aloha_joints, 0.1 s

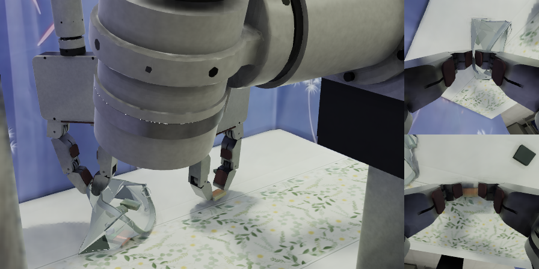R joints -2 104 150 62 100 -60 -118, 507 -18 24, 7 3 -100, 20 -98 -2, 36. L joints 163 -111 -73 -40 154 71 45, 572 241 77, -3 -3 -100, -78 -62 4, 18. Camera -342 628 582, 75 -55 -37, -59 -81 0
[2.850, -1.933, -1.272, -0.699, 2.686, 1.234, 0.780, 0.18, -0.028, 1.818, 2.615, 1.086, 1.741, -1.047, -2.062, 0.35]

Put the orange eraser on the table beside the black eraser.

[2.857, -1.931, -1.269, -0.688, 2.692, 1.236, 0.783, 0.18, -0.030, 1.753, 2.619, 1.074, 1.763, -1.057, -2.072, 0.35]
